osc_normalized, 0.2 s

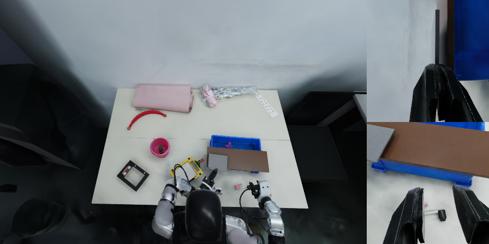R 196 -286 170, 80 16 -58, 19 -98 -1, 31. L 267 -107 107, 82 -57 0, 1 0 -100, 4. Camera 15 51 1146, 47 3 -88, 4 -100 -1

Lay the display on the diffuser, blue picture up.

[0.000, 0.000, 0.000, 0.000, 0.000, 0.000, 0.20, -0.037, 0.065, 0.154, -0.109, 0.084, -0.081, 1.00]
